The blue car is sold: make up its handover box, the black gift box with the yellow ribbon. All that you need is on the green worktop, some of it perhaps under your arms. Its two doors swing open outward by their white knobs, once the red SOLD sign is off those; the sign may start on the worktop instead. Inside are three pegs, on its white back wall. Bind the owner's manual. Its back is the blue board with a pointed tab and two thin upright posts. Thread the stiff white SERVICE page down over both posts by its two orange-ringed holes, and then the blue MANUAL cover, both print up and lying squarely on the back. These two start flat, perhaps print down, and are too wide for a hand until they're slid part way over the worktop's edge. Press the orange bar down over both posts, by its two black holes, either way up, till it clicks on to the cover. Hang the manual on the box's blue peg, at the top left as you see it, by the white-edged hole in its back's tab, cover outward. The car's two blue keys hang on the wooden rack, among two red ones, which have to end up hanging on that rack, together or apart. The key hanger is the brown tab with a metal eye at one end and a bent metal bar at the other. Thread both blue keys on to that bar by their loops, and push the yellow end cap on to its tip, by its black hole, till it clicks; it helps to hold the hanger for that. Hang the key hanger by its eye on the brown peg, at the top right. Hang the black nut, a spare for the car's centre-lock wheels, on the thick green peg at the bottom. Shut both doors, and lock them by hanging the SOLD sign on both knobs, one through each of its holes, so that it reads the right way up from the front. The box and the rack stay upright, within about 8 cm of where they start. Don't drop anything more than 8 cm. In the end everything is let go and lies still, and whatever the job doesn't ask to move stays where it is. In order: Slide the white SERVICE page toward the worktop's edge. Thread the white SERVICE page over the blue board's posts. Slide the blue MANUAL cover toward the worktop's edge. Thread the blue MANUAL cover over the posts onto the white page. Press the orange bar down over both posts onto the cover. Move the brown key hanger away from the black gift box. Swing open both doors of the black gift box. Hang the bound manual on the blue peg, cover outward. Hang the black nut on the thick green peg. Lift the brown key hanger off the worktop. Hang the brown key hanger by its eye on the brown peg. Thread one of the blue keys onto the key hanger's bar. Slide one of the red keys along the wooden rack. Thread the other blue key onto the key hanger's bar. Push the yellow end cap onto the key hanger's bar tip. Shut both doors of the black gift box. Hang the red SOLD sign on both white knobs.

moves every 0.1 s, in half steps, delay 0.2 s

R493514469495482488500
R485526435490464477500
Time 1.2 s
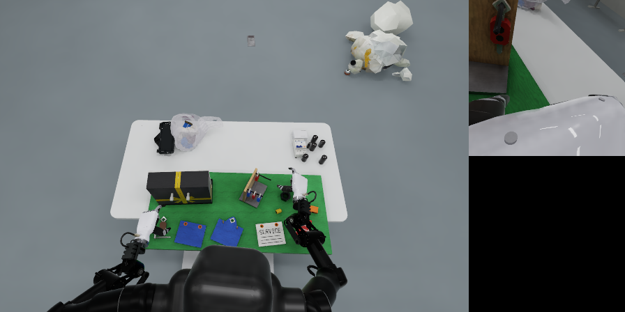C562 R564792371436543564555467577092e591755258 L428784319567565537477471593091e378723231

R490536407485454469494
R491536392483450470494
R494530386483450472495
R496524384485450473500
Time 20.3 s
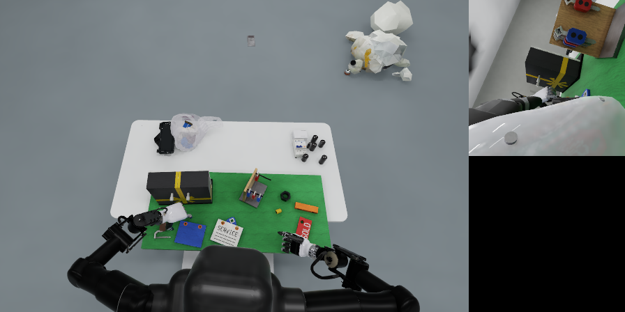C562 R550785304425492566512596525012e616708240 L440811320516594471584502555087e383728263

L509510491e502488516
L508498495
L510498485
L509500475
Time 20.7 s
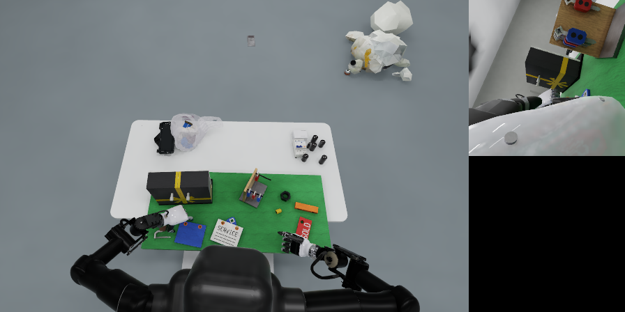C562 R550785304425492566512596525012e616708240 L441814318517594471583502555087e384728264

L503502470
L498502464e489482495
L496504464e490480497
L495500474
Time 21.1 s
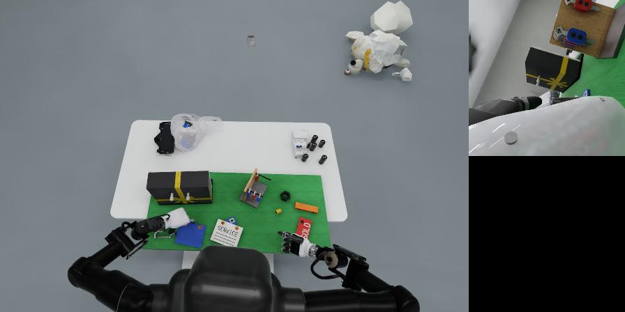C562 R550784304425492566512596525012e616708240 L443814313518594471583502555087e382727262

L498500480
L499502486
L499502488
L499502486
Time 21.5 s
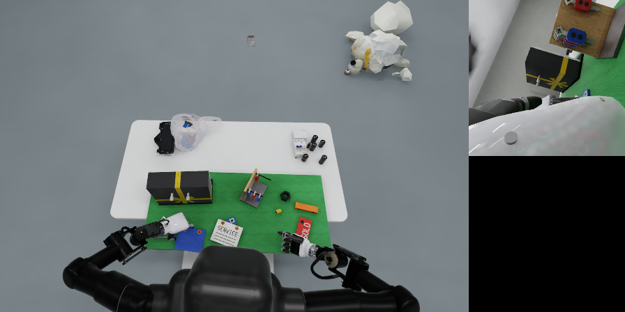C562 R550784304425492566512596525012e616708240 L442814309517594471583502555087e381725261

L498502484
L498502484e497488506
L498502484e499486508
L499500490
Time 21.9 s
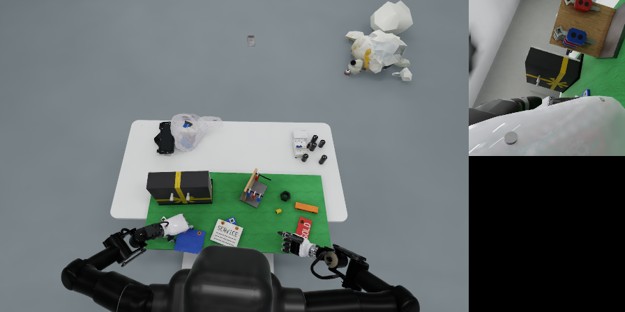C562 R550784304425492566512596525012e616708240 L442814307517594471583502556087e380724260

L499500494
hold
hold
hold
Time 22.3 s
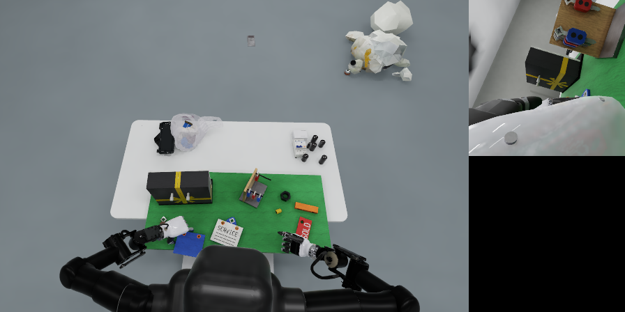C562 R550784304425492566512596525012e616708240 L442814305517594471583502555087e380722261

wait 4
L498484502
L496470504
L493462511
L493462511
L463474478489492493481
L432488443476482486481
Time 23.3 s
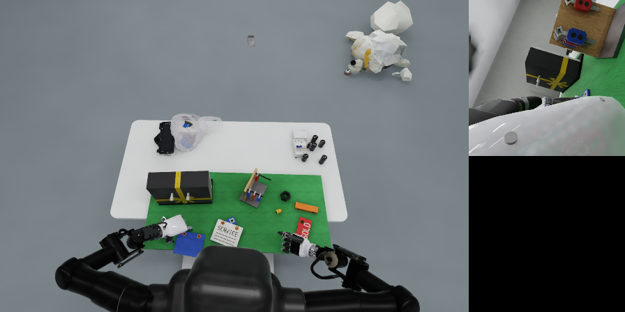C562 R550784304425492566512596525012e616708240 L441808306517594471583502555087e378717259

L405494422470464483474
L401486416470450479484
L415490422470442481480
L433494435470440483488
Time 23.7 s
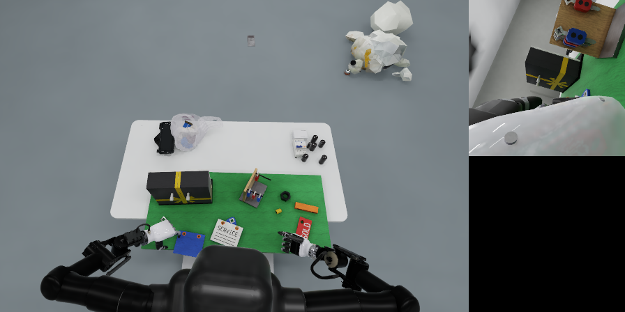C562 R550784304425492566512596525012e616708240 L428804293540583461569501573049e375710252

L460498448472440483491
L475504454470440483500
L490512461468440481500
L498518464466442479500
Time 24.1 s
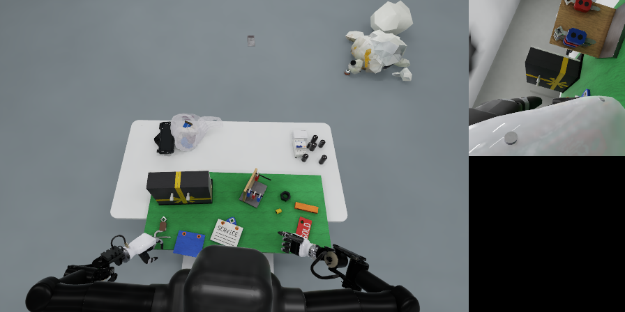C562 R550784304425492566512596525012e616708240 L418803284567568470531511595033e374703245

L511522467465442478500
L522524465465444476500
L533524468463446472500
L537524470463448470500
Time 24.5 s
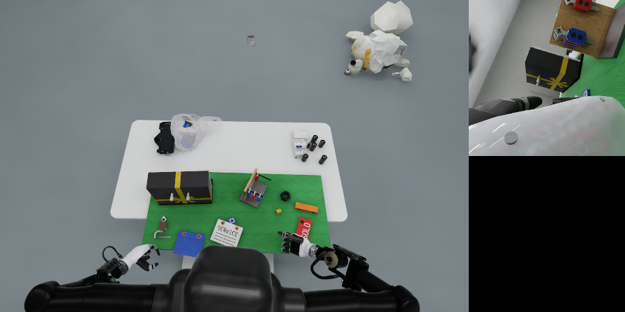C562 R550784304425492566512596525012e616708240 L419807278585551489492533594033e374705242

L544522475465448470500
L546520477464448468500
L552518480466450463500
L555516484468450463500e509542471
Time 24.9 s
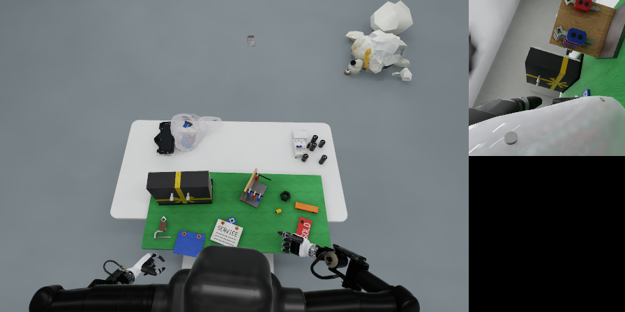C562 R550784304425492566512596525012e616708240 L425811273594532514468560574033e374711240

L557514492468450461500e511544469
L557514486466448459500
L556508500472448459500
L555504506474448459500
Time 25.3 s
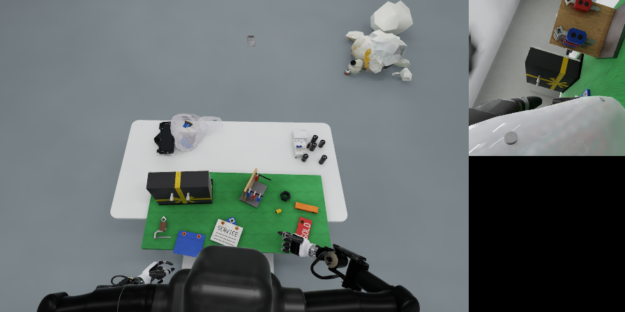C562 R550784304425492566512596525012e616708240 L435814272589514544465583544033e376719235

L550504513476450460500
L544504515478454462500
L538504518480456464500
L532506517483458468500
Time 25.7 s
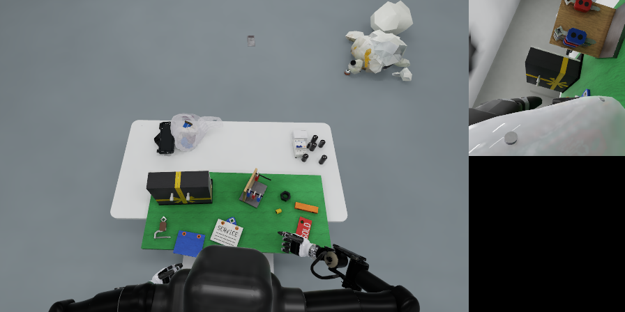C562 R550784304425492566512596525012e616708240 L444815274570503572479596517033e379727230

L528506517485460469500
L524504520485462471500
L515502512492478485500
L508500503497494494500
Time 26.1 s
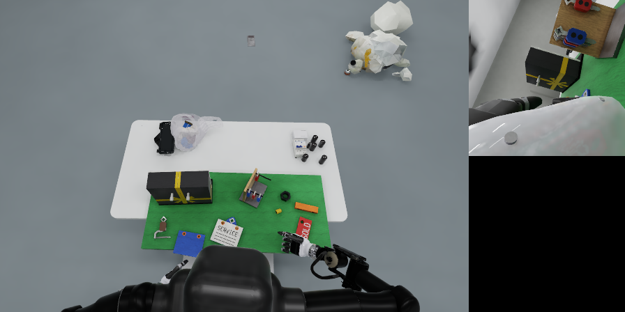C562 R550784304425492566512596525012e616708240 L449816278546500589498600501033e383733227

hold
hold
hold
hold
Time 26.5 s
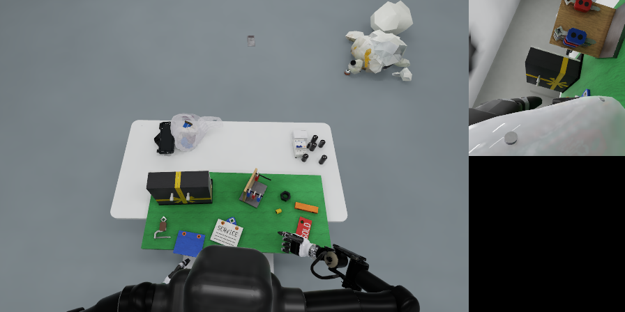C562 R550784304425492566512596525012e616708240 L450816278544500590500600500033e384735226

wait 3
L505500512
L508500521
L512498523
L512498517
L509500513
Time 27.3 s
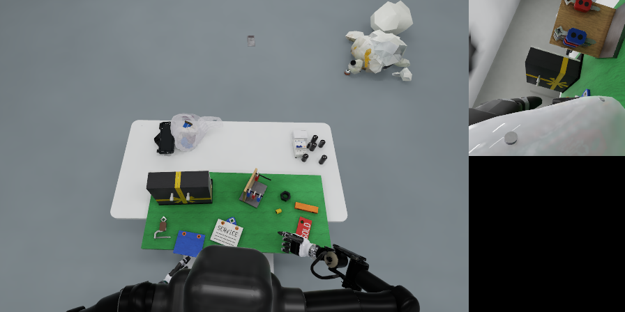C562 R550784304425492566512596525012e616708240 L451816282543500590500600500032e384735227

L507500511
L507500511
L505500508
L505500508
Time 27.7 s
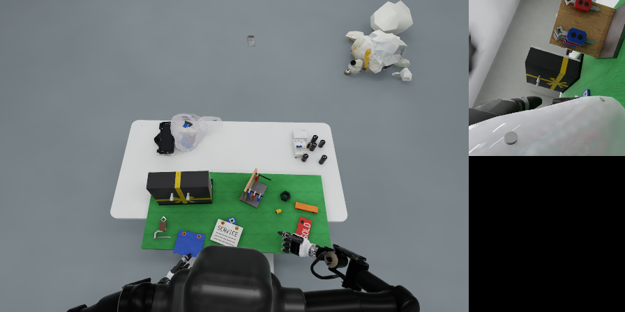C562 R550784304425492566512596525012e616708240 L452816284543500590500600500032e385737228

L505500508
L505500508
L504500504502500500471
L502500502502500500471
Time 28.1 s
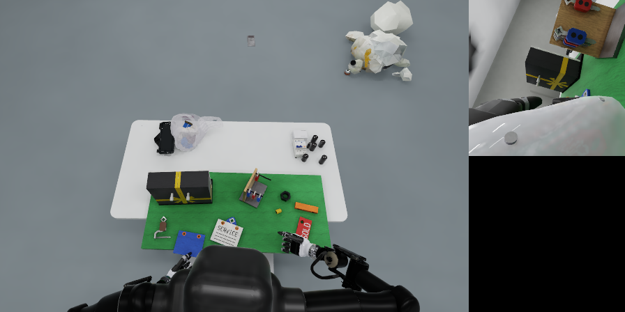C562 R550784304425492566512596525012e616708240 L452816285543500590500600500032e385737228

L500500500500498500494
hold
hold
hold
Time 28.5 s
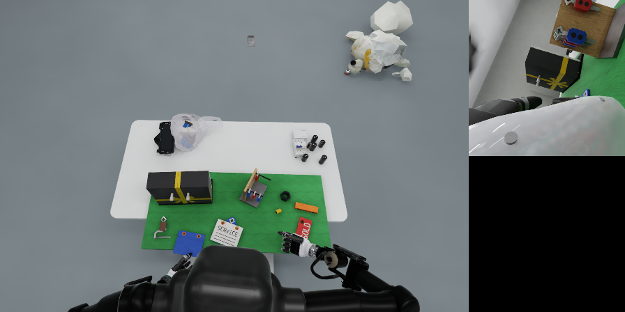C562 R550784304425492566512596525012e616708240 L453816286543499590500600500007e385738228

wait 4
R500500500500500500518
R500500500500500500518
R500500500500500500510
hold
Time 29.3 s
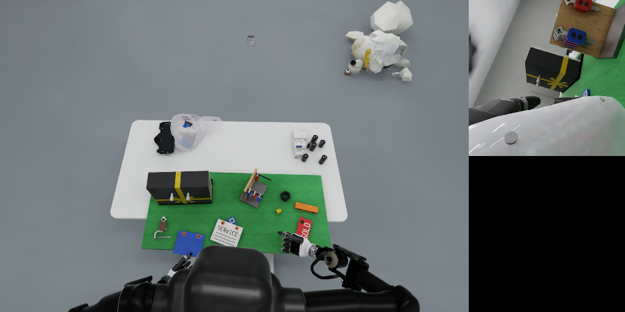C562 R550784304425492566512596525023e616708240 L453816286543500590500600500007e385738228

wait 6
R494502499e500506500
R476504497499500508500e500520504
R449508491496498519500e499542506
R426510488493498527500e495562507
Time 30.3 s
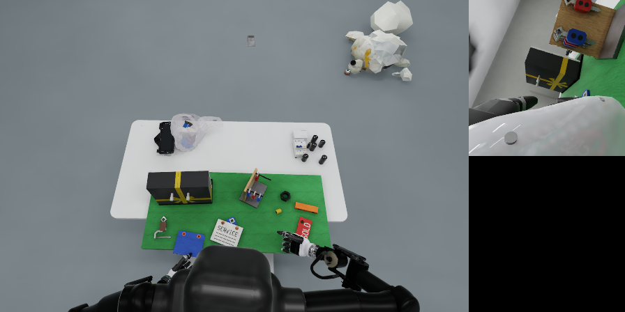C562 R549785304425491566510596525024e616711241 L453816286543500590500600500007e385738228

R410506485490500535500e490580503
R396500483488502541500e482594498
R390492483489504545500e473606489
R390482487487508550500e459612478
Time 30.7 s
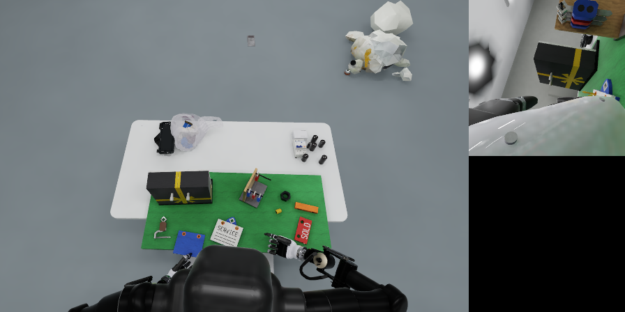C562 R531785302429477566488597520024e614725241 L453816286543500590500600500007e385738228

R397474495486514554500e446612467
R408466502486520554500e435608457
R421460510486522554500e424600446
R440458518483526552500e413588439
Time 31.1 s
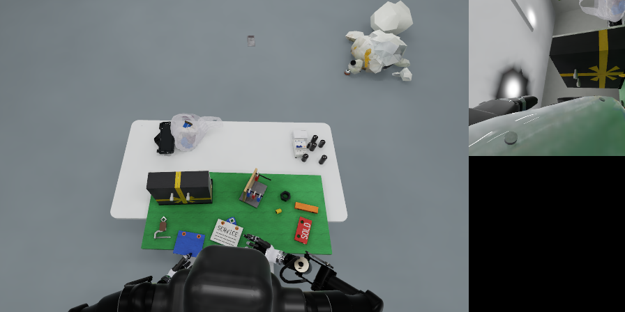C562 R511780301446460574455588515024e604745235 L453816286543500590500600500007e385738228

R458460525483530550500e409572437
R475466527483530544500e407556437
R487474530484530540500e412542443
R499482528485528534500e418530450
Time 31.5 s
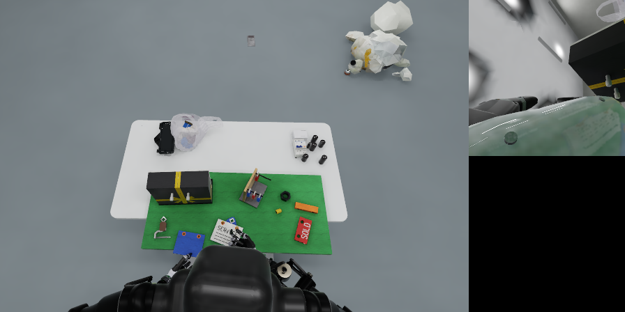C562 R501772305476455586431570517024e588760224 L453816286543500590500600500007e385738228

R505488524487524528500e431518459
R508494517490518519500e446510469
R505498512493512511500e468506481
R502502504496506504500e485502492
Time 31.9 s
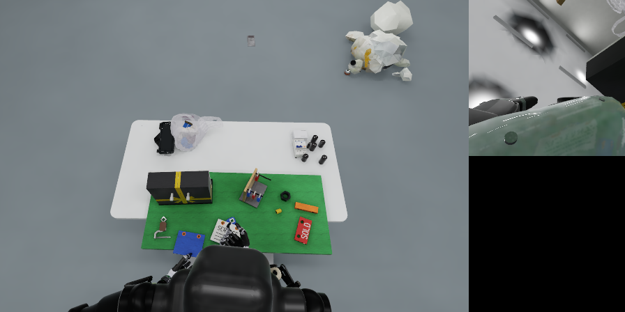C562 R501768310499460592422557524024e575765216 L453816286543500590500600500007e385738228

R500502500
hold
hold
hold
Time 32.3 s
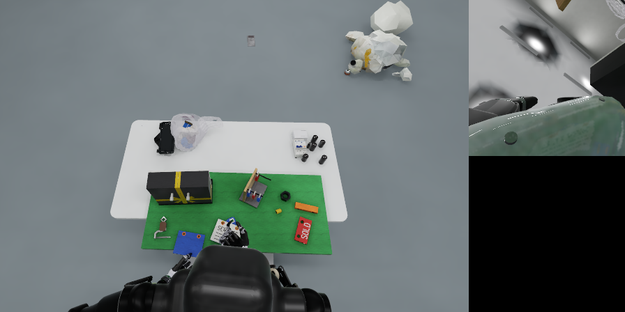C562 R502768311502462592421556525024e572766214 L453816286543500590500600500007e385737228

L500478500
L500456500
L498444500
L496446498
L511438529494508483498
L527430562488516463498
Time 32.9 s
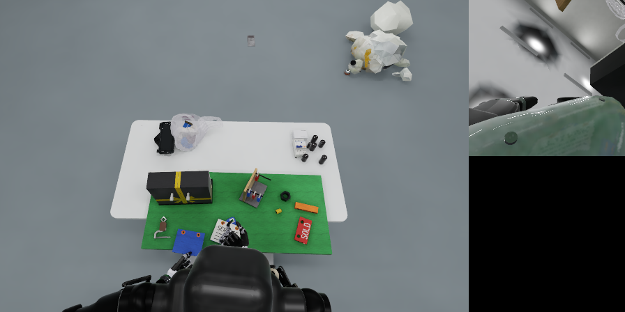C562 R502768311502462592421556525024e572766214 L453806286542499591501600500007e382732230

L541410582491516455498
L549402579493510454498
L558398570493506450498
L561396564493504448498
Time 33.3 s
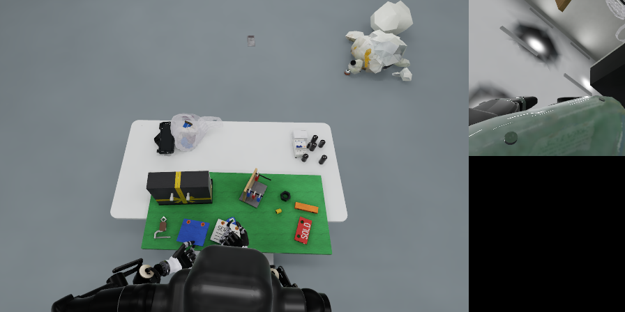C562 R502768311502462592421556525024e572766214 L461790299548494587531594489007e379729236

L563396560490500445498e518538520
L562394556486498443498e526548517
L563400548480498440498
L564398550477498436498
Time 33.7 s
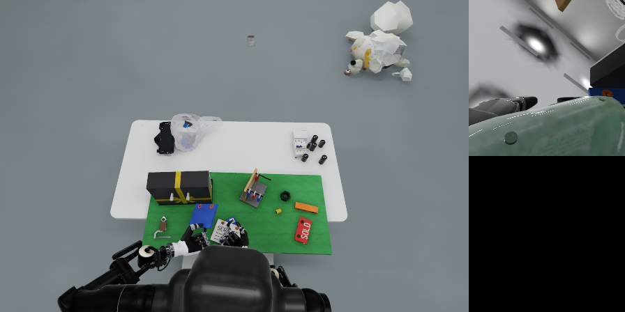C562 R502768311502462592421556525024e572766214 L473769311543484589565574481007e382734242

L561406546473498436498
L559416542469500437498
L552434535463502439498
L550444531460502444498
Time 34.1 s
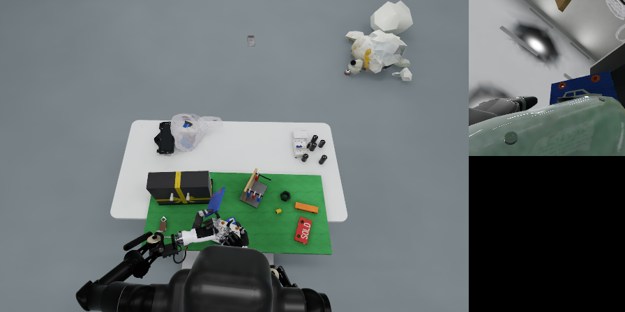C562 R502768311502462592421556525024e572766214 L484751321534487593590533472007e390745247

L545462523456504446498
L540474518454506447498
L525494511450508449498
L517508504449508451498
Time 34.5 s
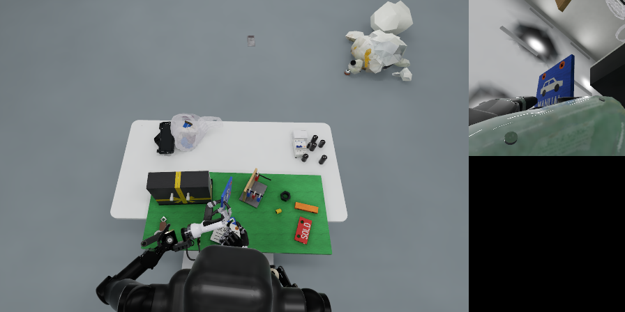C562 R502768311502462592421556525024e572766214 L493743326534505594593485467007e400753250

L496526496453506459498
L483536490458506462498
L485526494476502480498
L496512498493500495498
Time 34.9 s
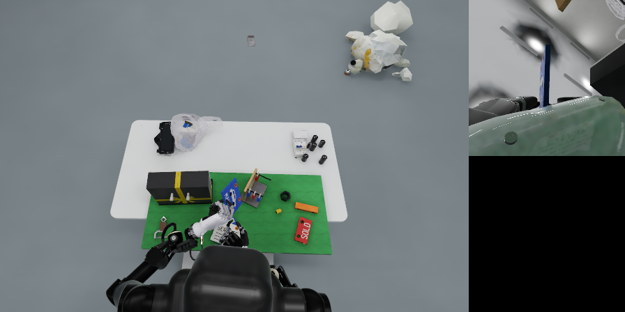C562 R502768311502462592421556525024e572766214 L493747326544523587580446474007e405757247

hold
hold
hold
hold
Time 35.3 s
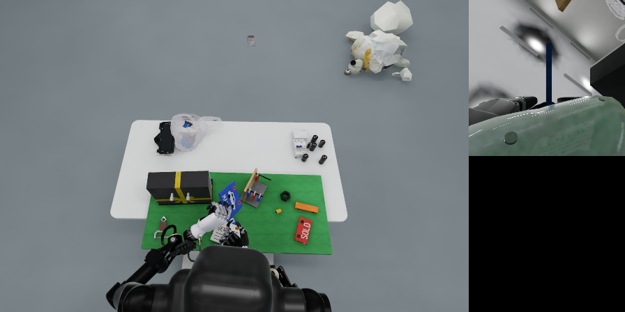C562 R502769311502462592421556525024e572766215 L492748326544525586579444476007e405758246

R500496516
R499492528498500502500
R499488524
R500490518e515504529
R500490520e521504532
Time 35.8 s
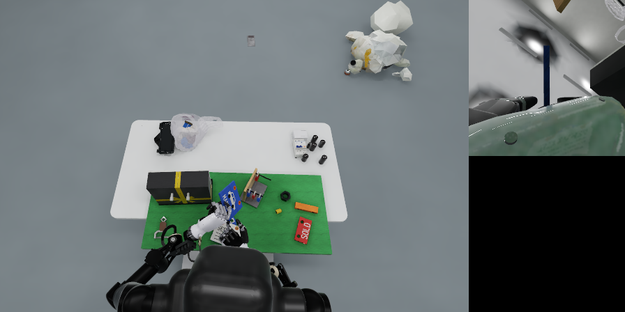C562 R501768314503463593421556525024e572767217 L492748325544525586579444476007e405758246

R500490516
R499492514
R499494514
R501494512
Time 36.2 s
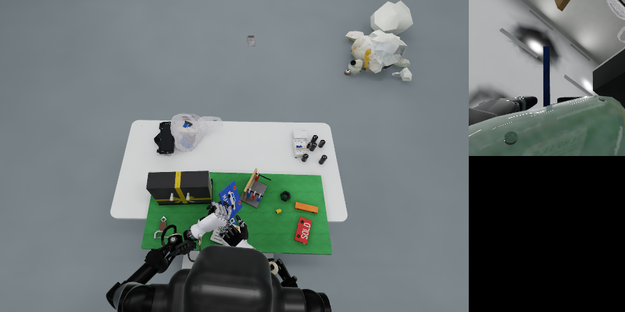C562 R501766317503463593421556525024e573767221 L492748325544525586579444476007e405758246

R501494512e514500523
R501494514e517500526
R499494506502498498473
R500498502502498500473
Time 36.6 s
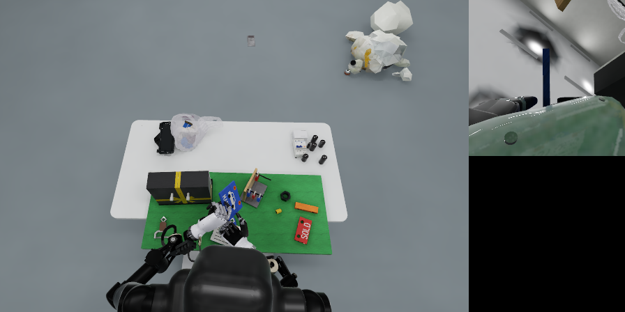C562 R502765320503463593421556525024e574768224 L492748325545525586579444476007e405758246

R500498500502500500493
hold
hold
hold
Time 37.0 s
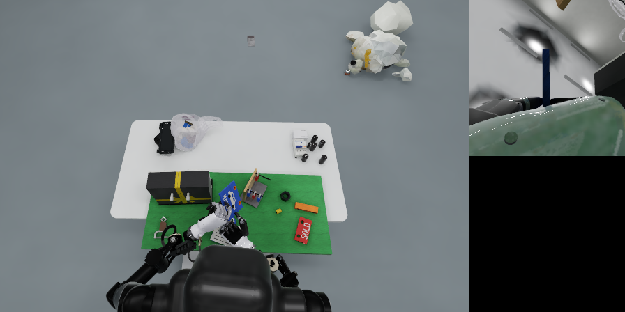C562 R502765320503462593421556525007e575768225 L492748325545525586579444475007e405758246

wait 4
L500500500500500500527
L500500500500500500527
L500500500500500500517
L500500500500500500505
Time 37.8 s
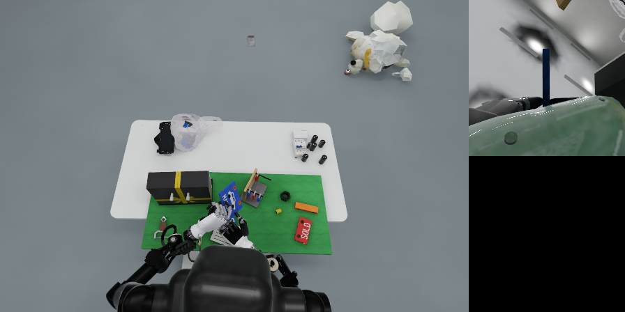C562 R502765320503462593421556525007e575768225 L492748325545525586579443475022e405758246

hold
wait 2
L490494485
L485492471
L481496470
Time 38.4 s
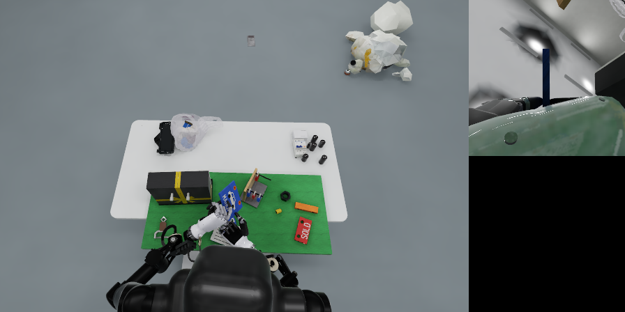C562 R502765320503462593421556525007e575768225 L492747324545524586578443475024e405757245

L488500483
L491500487
L491498487
L488498485
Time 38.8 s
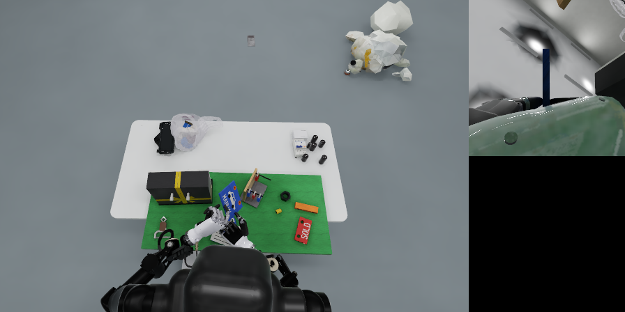C562 R502765320503462593421556525007e575768225 L490746320545524586578443475024e402756241

L491500487
L493500489
L493500491e486490497
L493500491e486490497
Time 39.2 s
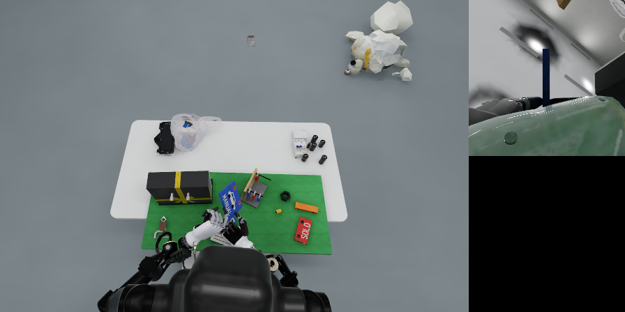C562 R502765320503462593421556525007e575768225 L488745317545525586578443475024e400755239

L493500491
L495500494
L496502496
hold
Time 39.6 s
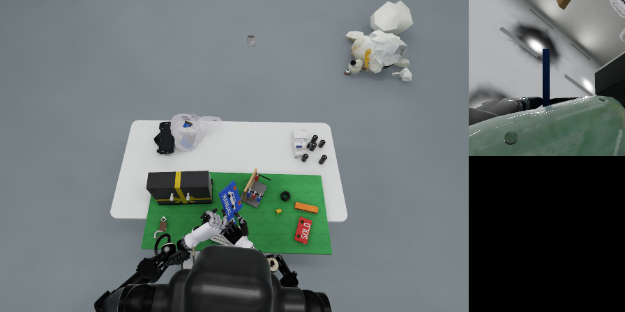C562 R502765320503462593421556525007e575768225 L487745316545525586578443475024e399753238

hold
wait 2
R512542479488486485497 L459520496501488512500
R524584459477474470497 L423540490503476524500
R539588470485472449497 L402556488502470534500
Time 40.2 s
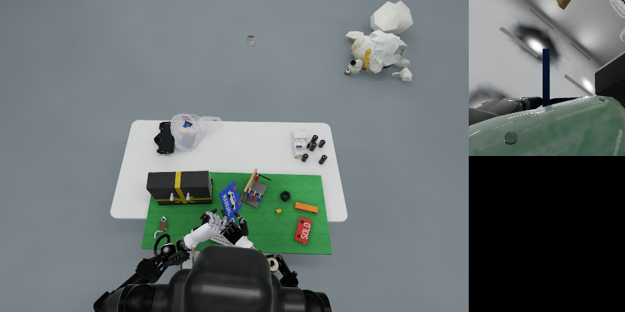C562 R502767318498464593421558521007e579766226 L484746316541524588581446477024e397751235

R543564489497472438497 L396558491500468538500
R528554495503472433497 L395556497498466536500e486458427
R507558491501474434497 L396554503498464534500e501470430
R491564471497472436497 L398558501493462529500
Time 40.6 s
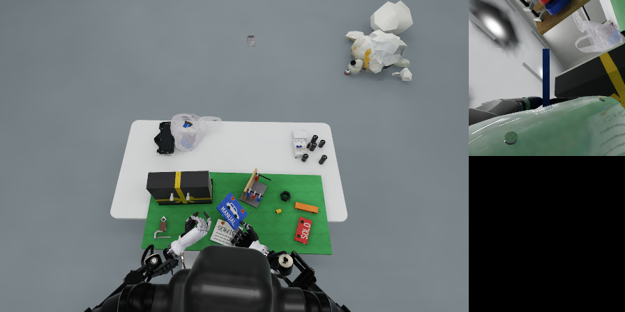C562 R508783314467479592450587502007e592759230 L463755316513528595595469497024e391743224

R485566453497470438497 L398554501493462527500
R488560447498472446497 L409548498494468523500
R493552448499474454497 L423542494494472517500e522494457
R497528470499484474497 L457524494497484508500e521502470
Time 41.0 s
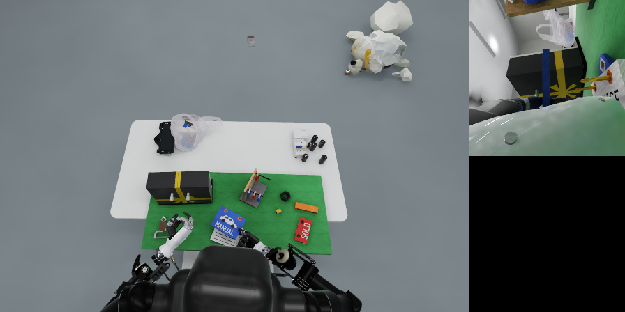C562 R506797306444500583493600495007e597755239 L443764317482530594597488523024e392739214

R499508490499494494497e506492515 L489516493496494500500
L500504498
R504504502
R504504502
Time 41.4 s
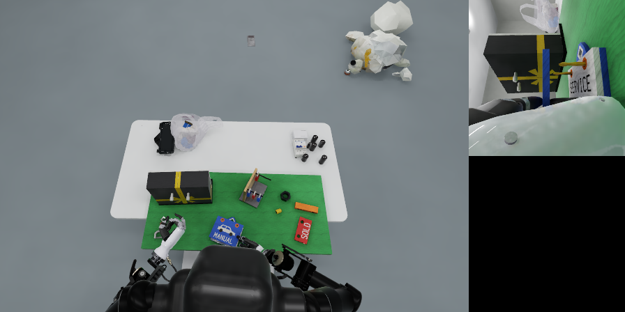C562 R506800302438506579503600494007e597754243 L438767316474530592595492529024e394738210

R504504502
R502502500
R502502500
hold
hold
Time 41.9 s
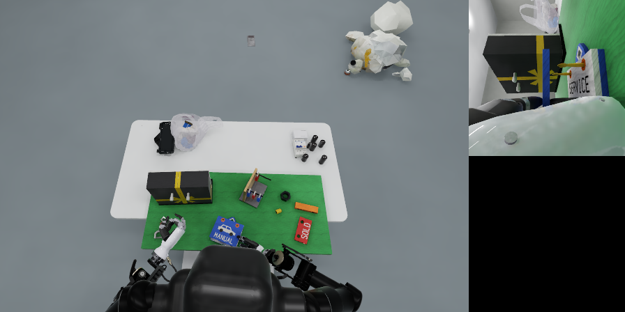C562 R506800302439507579504600494007e599752243 L438767316474531592595492530024e394738210

hold
R530490499
R560480498
R546486499
R514496499
R498496498
R498498498
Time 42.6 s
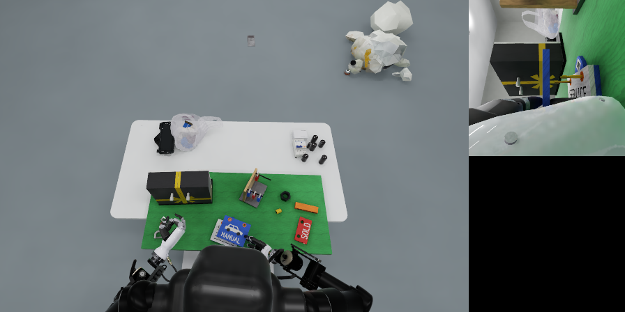C562 R514798302439507579504600494007e602749242 L438767316474531592595492530024e394738210

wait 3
R468508503500498500497
R438518507498494500497
R452512505
R484502504
hold
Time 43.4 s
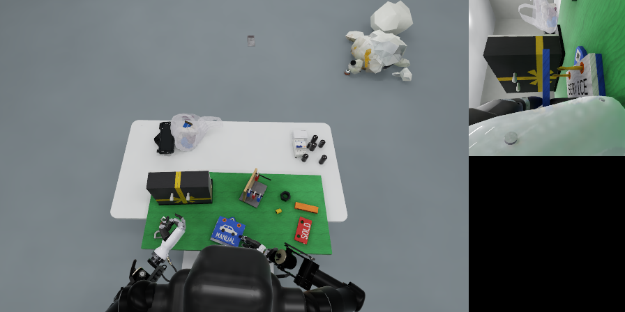C562 R506800302437507577503600493007e600752244 L438767316474531592595492530025e394738210

hold
R530492501
R560482500
R548488501
R518498498
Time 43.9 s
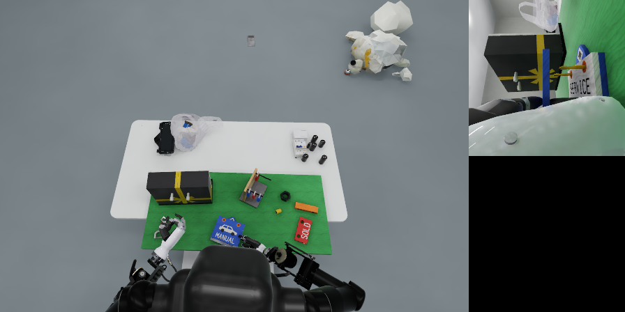C562 R512798302437507577503600493007e601750244 L438767316474531592595492530025e394738210

hold
hold
hold
hold
